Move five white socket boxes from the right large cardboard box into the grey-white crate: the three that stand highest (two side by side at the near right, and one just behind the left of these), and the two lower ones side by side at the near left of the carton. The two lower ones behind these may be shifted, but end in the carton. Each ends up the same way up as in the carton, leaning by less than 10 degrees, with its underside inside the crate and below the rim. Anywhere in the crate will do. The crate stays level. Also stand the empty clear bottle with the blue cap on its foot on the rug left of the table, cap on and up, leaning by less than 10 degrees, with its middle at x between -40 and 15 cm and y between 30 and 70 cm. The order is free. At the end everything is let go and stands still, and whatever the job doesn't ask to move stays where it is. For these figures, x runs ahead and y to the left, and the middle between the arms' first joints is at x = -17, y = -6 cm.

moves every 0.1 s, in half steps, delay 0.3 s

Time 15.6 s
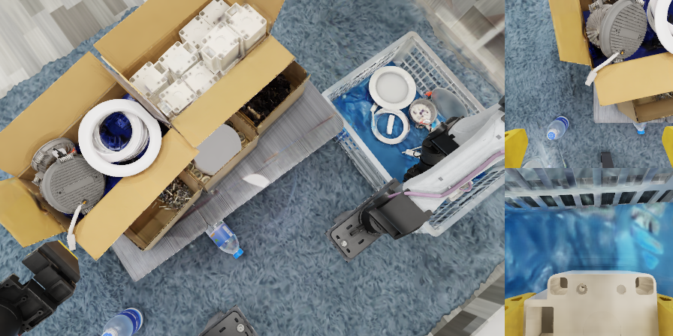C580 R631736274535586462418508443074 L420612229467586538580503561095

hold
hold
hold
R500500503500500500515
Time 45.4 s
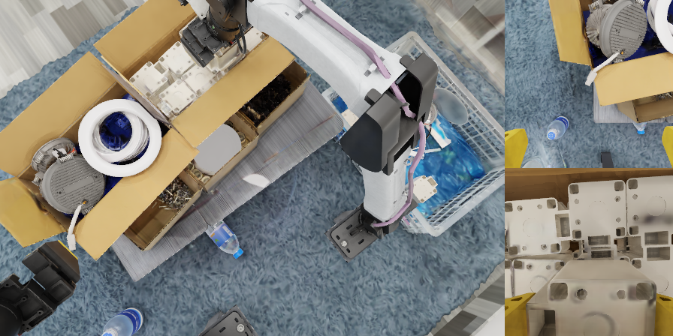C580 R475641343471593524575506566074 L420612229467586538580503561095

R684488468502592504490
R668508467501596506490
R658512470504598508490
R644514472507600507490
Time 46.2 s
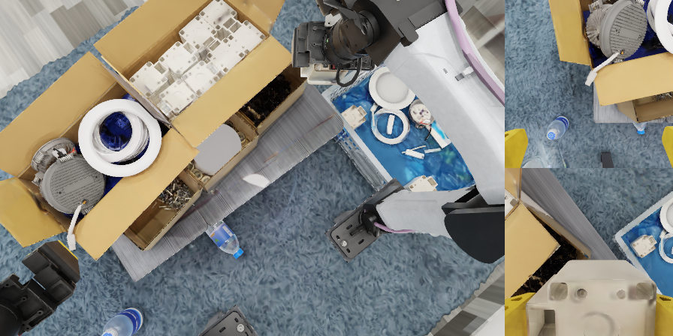C580 R532634333496592538599508491074 L420612229467586538580503561095

R616534467506600502490
R613538465504600501490
R611540461504598501490
R609542460503598500490
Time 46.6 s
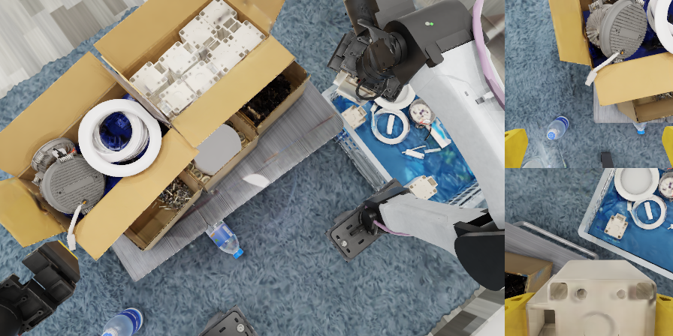C580 R554642327512593535583510445074 L420612229467586538580503561095

R607544460503598500490
R601548464504596498490
R600552463504594498490
R600558463502594497490
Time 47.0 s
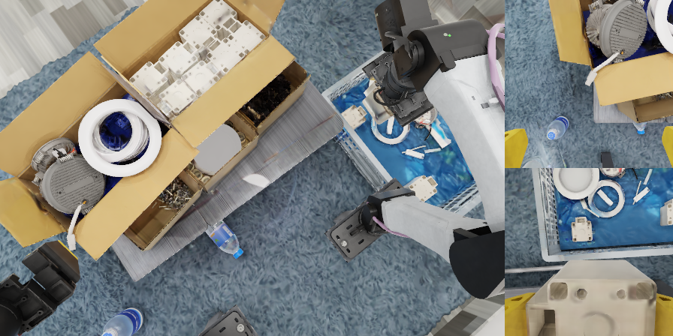C580 R574651317526594523545509411074 L420612229467586538580503561095

R599564464501594496490
R599572464498594496490
R599578464498592496490
R600588463499592494490
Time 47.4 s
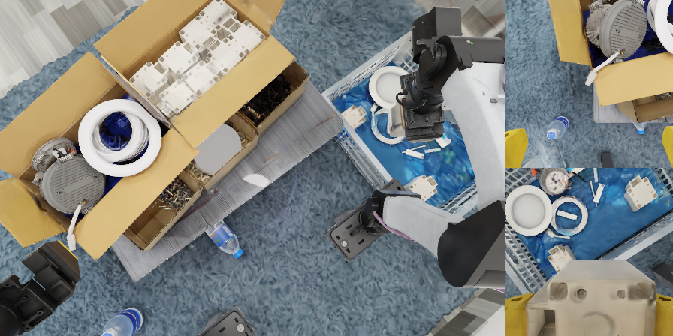C580 R591661307532594507496508400074 L420612229467586538580503561095

R598596462501590496490
R587602466501580496490
R580604473501572496490
R556598486501550496490
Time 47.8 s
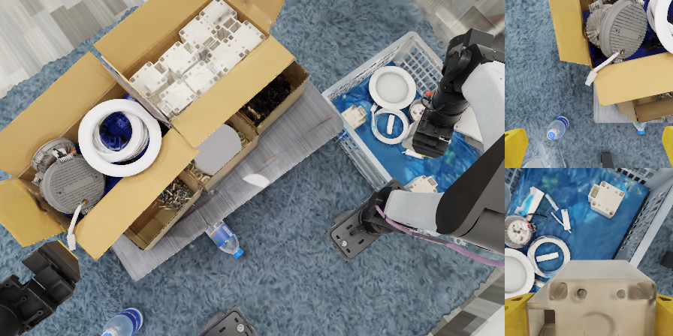C580 R604673298530595489453505412074 L420612229467586538580503561095

R541592494501536496490
R522586501502520497490
R512584504502510497490
R508584503502506497490
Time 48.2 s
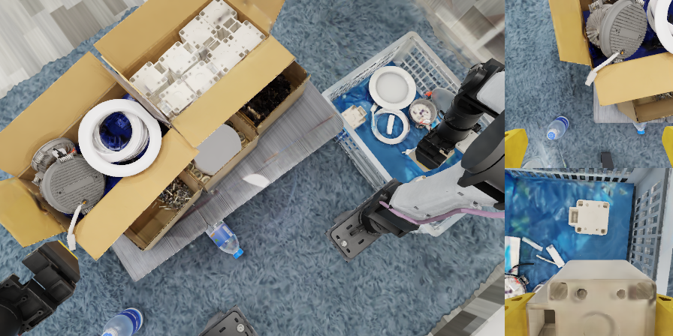C580 R616693288522594475421502438074 L420612229467586538580503561095

R508586503
R508586503
R508586503
R506586502
